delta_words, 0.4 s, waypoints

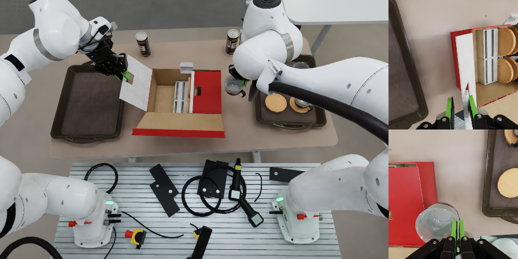R 172 760 541, 0 100 -1, 100 0 -4, 6. L -271 739 558, 39 92 -8, 92 -39 -3, 25. Camera 959, -1 91 42, 100 1 0

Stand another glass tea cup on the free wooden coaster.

R right 148 down 61 away 16 cw 1 close 5 L right 0
